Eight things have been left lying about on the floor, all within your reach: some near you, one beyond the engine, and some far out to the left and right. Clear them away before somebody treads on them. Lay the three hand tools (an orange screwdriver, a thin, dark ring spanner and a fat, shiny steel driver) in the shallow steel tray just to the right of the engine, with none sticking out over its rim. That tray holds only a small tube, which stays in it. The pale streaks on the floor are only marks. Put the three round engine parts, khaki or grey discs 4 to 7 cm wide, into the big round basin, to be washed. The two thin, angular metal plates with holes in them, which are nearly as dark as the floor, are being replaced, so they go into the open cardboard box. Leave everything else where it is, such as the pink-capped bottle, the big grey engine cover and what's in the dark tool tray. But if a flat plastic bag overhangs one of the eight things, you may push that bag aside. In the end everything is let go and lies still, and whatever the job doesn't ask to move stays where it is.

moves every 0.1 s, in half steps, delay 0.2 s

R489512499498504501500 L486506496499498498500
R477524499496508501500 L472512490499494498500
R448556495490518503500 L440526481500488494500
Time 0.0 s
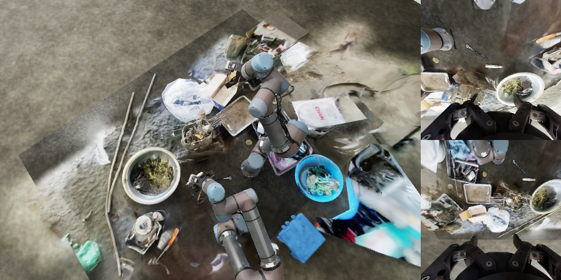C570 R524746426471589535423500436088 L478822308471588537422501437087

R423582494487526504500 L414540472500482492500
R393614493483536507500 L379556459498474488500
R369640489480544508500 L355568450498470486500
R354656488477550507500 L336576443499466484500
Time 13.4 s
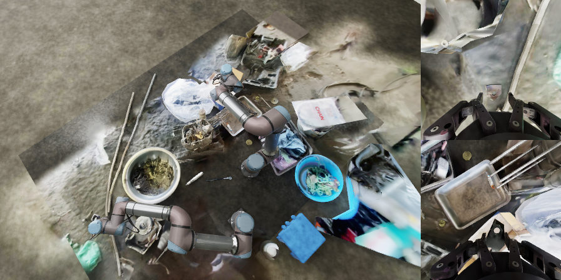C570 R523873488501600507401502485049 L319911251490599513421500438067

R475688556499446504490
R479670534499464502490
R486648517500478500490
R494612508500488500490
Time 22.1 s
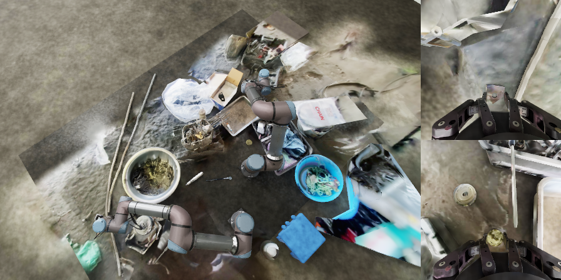C570 R602918506505600494428500431042 L321917252489599513426500433047

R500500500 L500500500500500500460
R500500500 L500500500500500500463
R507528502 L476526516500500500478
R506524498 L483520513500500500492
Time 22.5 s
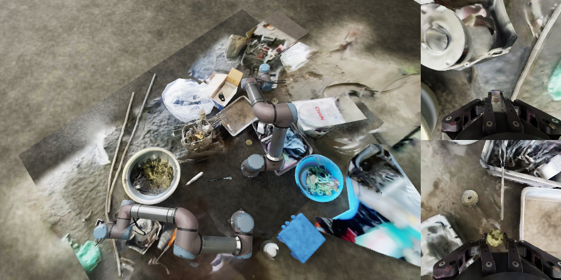C570 R600904506505600495428500431042 L331903245489599513426500433015

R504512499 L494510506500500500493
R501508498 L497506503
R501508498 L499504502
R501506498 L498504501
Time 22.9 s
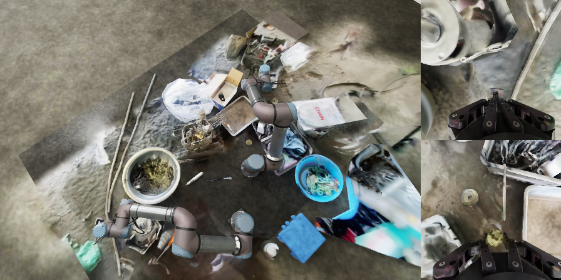C570 R600907506505600495428500431042 L329905247489598513426500433000

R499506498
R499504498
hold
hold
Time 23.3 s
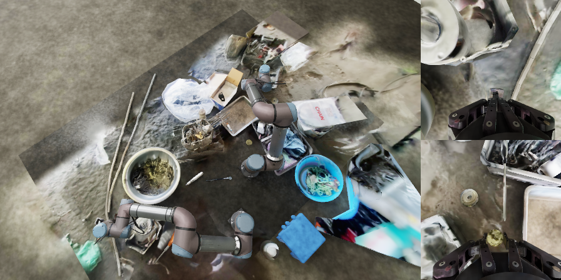C570 R601907506505600494428500431042 L329906247489599513426500433000

hold
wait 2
R494480500 L499500502499488498540
R489460497 L495502504499476496540
R469424488 L490504509498454494540
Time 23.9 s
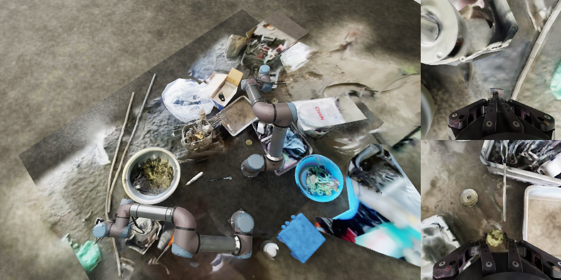C570 R601908506505600494428500431042 L328906247489598513426500433000

R453388483 L487506512497436490540
R426364468 L480510517497412490540
R402348459 L477514520497394489540
R377348447 L473518523497378490537
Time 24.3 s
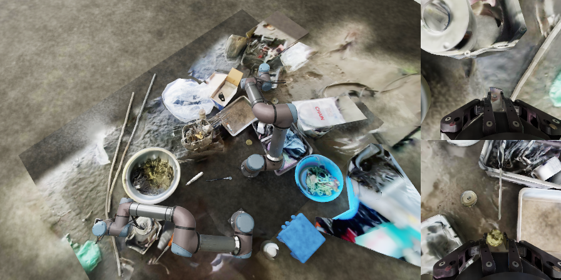C570 R598901504505600494428499431042 L327906248489599511438501422032

R361352440 L472522525497370490536
R348364431502500501490 L470526526496366495530
R338374426 L470528526497366497517
R334388423 L473528523496378499500
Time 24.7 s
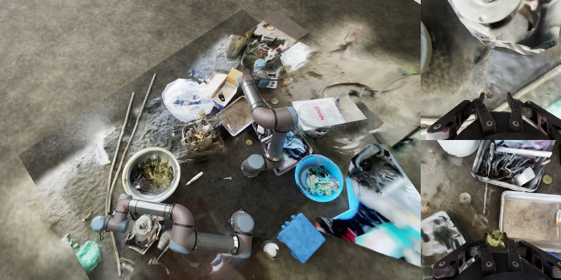C570 R584883499505600494428500431042 L324908251490599504481502402065

R334400423 L477528520496390499500
R354420431 L482524516496412501500
R373434438 L485520513498432501500
R411456456 L490514509498454501500
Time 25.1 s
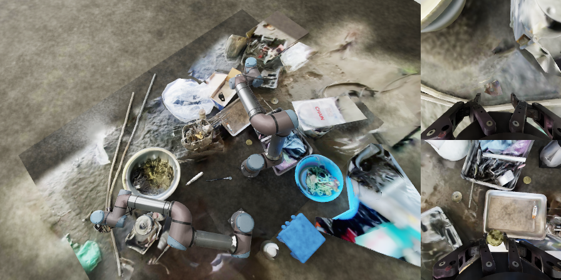C570 R565870490505600495428500431042 L321911253490599497532500405076

R443472471 L495508506500472500500
R468484485 L499506502500486500500
R485490492 L500502500500494500500
R494494495
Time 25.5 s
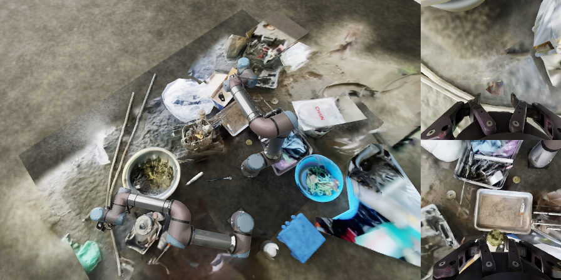C570 R552864484505600495428500431042 L319913255491599494553500415076

hold
R504500501
R505500503
R506502505
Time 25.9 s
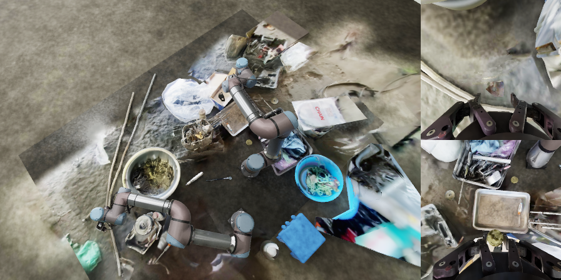C570 R550863483505600495428500431042 L319913255491599494554500416076

R505502503
R505502503
R503502503
hold
hold
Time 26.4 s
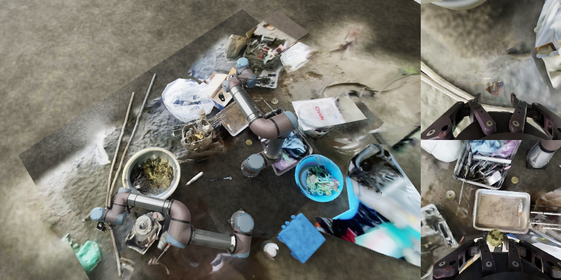C570 R551862483505600495428500431042 L319913255491599494554500416076

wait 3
R478492490501500502490 L498526501
R459484481 L498554501500504500500
R419470462 L498570499
R386458447 L497584497
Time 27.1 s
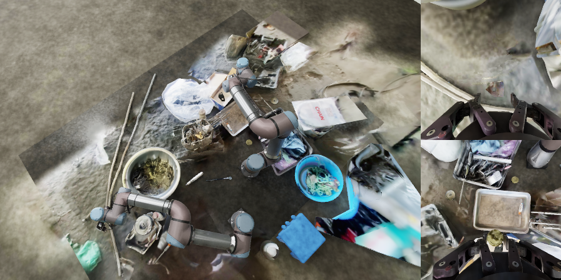C570 R551863484504600495428500431042 L319914255491599494554500416076

R351452430502500501490 L497572497
R327446419 L497556497
R310446411 L499538496
R300450406 L501526496
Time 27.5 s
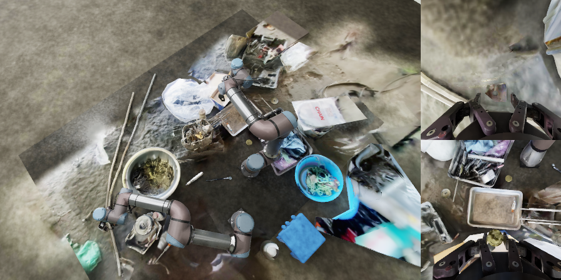C570 R538859478504600495427500431042 L319922255490599494553500415076

R295458403 L501516498
R292464400 L501512498
R292474400501500502490 L501508498
R291482398 L501508498
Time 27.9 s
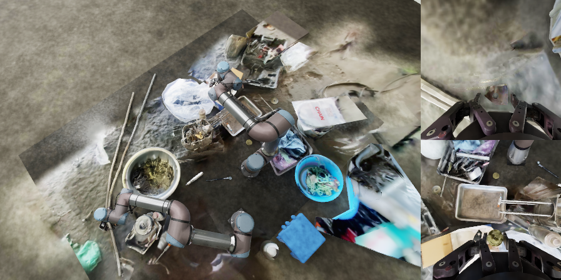C570 R515853468504600496427500431042 L318925255490599494553500415076

R291494398 L501506498
R291500396501500502490 L501504498
R290508394
R292514394
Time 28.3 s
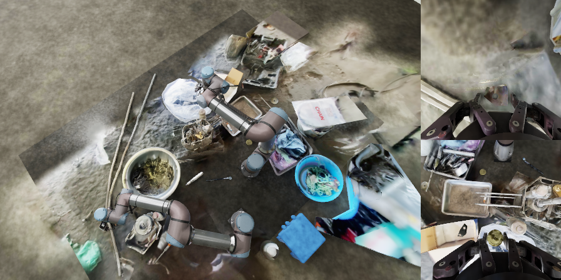C570 R490851457503600497427500431042 L319925254491599494553500415076

R293520389502500501490
R296526386
R301532381
R305536375
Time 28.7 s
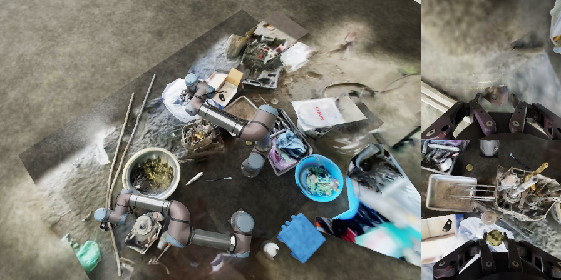C570 R465852444502600497427500431042 L319926254491599494553500415076

R315542366
R321546358502500501490
R332550346
R341552335
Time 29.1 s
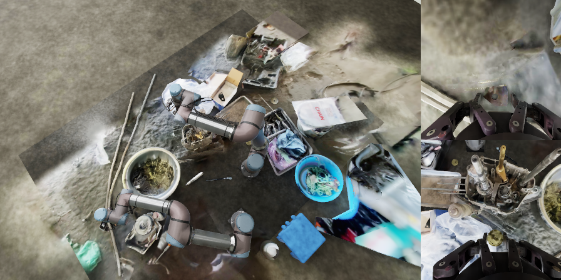C570 R441856430502600498427500431042 L319926254491599494553500415076

R357552324
R368550314
R383550306501500502490
R393550298
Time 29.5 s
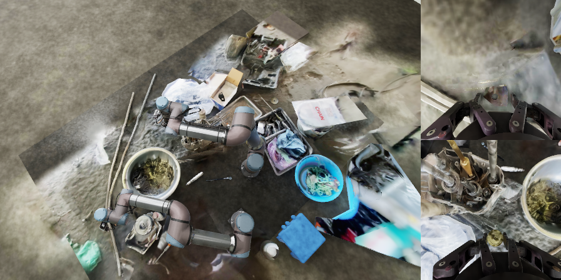C570 R422862411502600499427500431042 L319926254491599494553500415076

R404554295
R413558290501500502490
R420570292
R427582294
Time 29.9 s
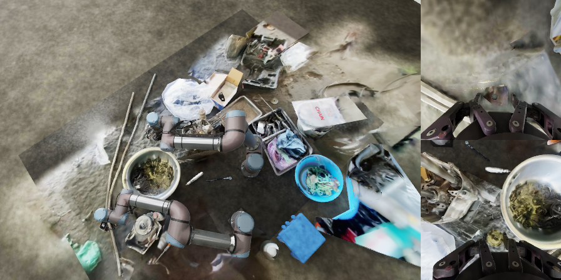C570 R408868387501600499427500431042 L319926254491599494553500415076

R433606307502498501490
R439628320
R448656349
R455680373
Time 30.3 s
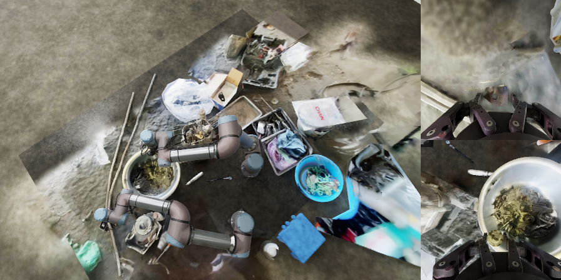C570 R399878363500600499427500431042 L319926254491599494553500415076

R468688407
R476690434
R487662458
R492634475
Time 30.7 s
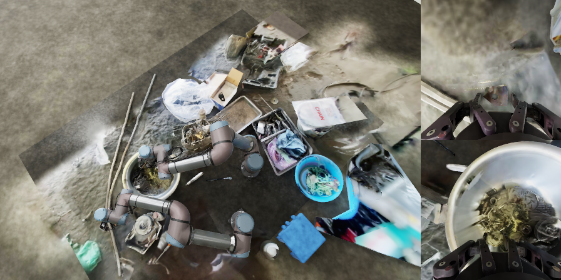C570 R393895348500600500428500431042 L319926254491599494553500415076

R498600486
R500574492
R501548496
R501530498
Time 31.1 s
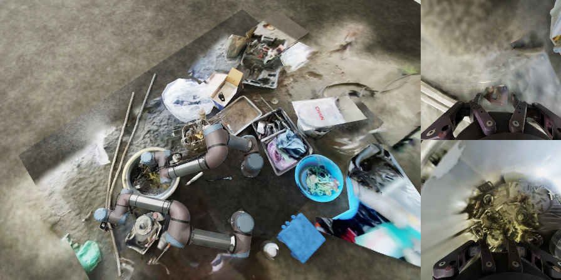C570 R391914343500600500428500431042 L319926254491599494553500415076

R504518499500500500514
R504510499500500500513
R504506499500500500513
R502502499500500500513
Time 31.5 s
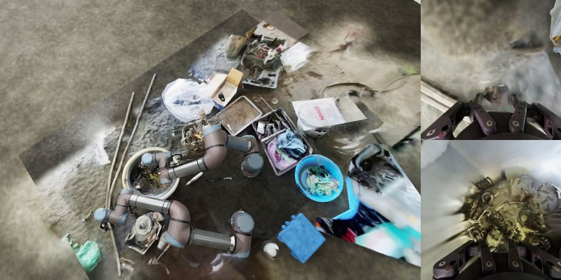C570 R391919343500600500428500431042 L319926254491599494553500415076

R502498499500500500507
hold
hold
R498496501
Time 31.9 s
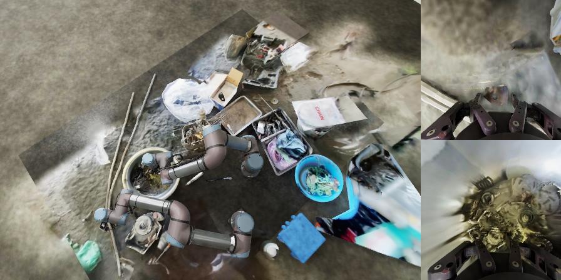C570 R392920343500600500428500431055 L319926254491599494553500415076

R498496501
R498496501
R498496501
R498496501
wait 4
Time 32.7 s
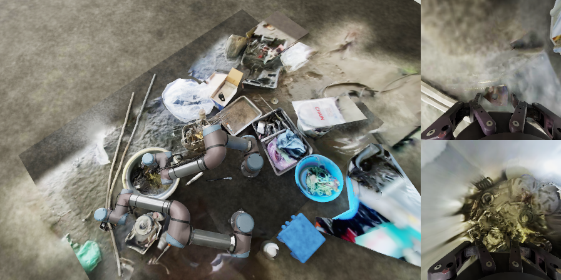C570 R392919343500600500428500431055 L319926254491599494553500415076

hold
R502476499 L500502500500500500494
R504450499 L501502502500500500494
R523404493500490500500 L499502502500500500489
R540368488500480500500 L498502501500500500489
R578348476500458500500 L500502500500500500488
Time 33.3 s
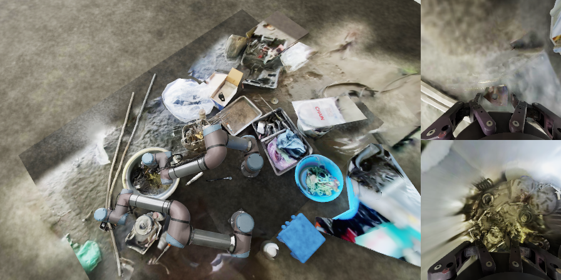C570 R392917343500600500428500431055 L319926254491599494553500415074

R613340466499440498500 L500502500500500500490
R650354457499418498500 L500504500500500500487
R677370449499400498500 L500504500500500500489
R696400443500382500506 L500504500500500500492
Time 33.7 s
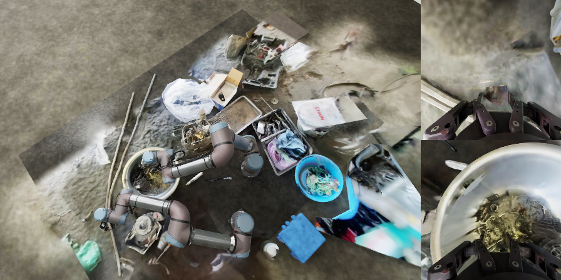C570 R399900341500600500439500421055 L318925254491599494553500415064

R709424439500368500506 L502504499500500500493
R717464436500362500509 L502504499500500500493
R721496437502358499509 L502504499500500500493
R714540439500368500505 L502504499
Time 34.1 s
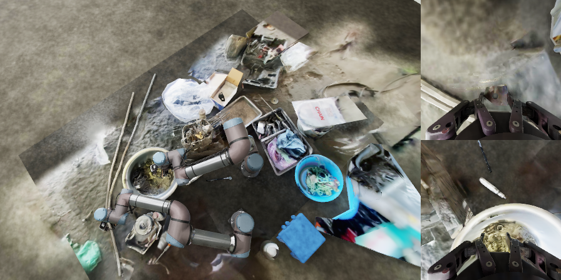C570 R421886334500600500481500402057 L318925254490599494553500415061

R704578442500378500500 L502504499
R666614454500402500500
R631642464500424500500 L502504499
R589636477500450500500
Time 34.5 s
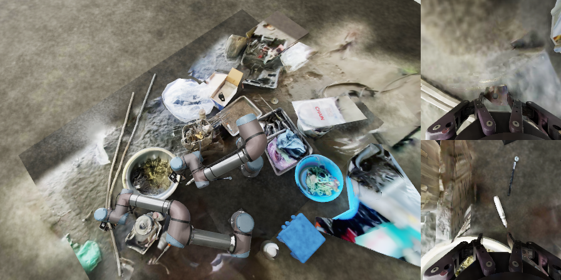C570 R447888326500600500535500406064 L318925254490599494553500415061

R557622487502470499500
R532588495502484499500
R518558497501492498500
R510534499
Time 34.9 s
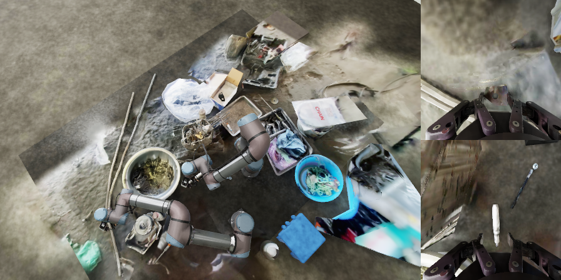C570 R459903323499600500557500418065 L318925254490599494553500415061

R506518498
R504510499
R504506499
R502504499
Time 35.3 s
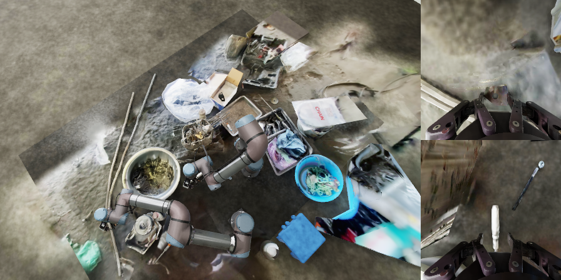C570 R460908323500600500559500420065 L318925254490599494553500415061

hold
hold
hold
hold
